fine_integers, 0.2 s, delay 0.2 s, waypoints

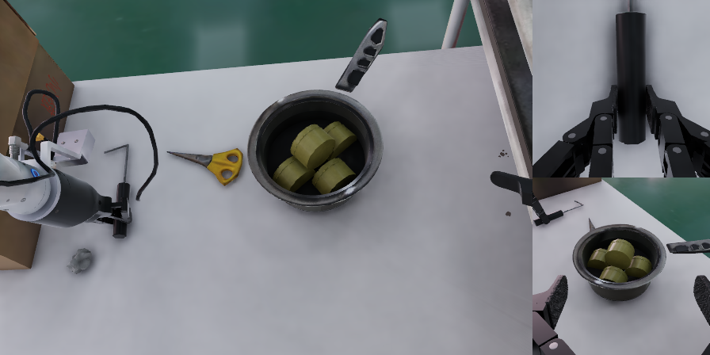R 409 -166 277, 47 81 -35, 86 -51 0, 98. L 417 384 14, 25 3 -97, 14 -99 0, 22. Camera 149 -2 701, 44 17 -88, 8 -99 -15
40926,-16552,27737,-19067,-10921,-13244,9820,41741,38391,1399,-30954,-2189,-3929,2191

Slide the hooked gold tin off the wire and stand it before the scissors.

40918,-16553,27738,-19087,-10912,-13248,9820,42277,38217,3700,-30955,-2236,-3950,1569
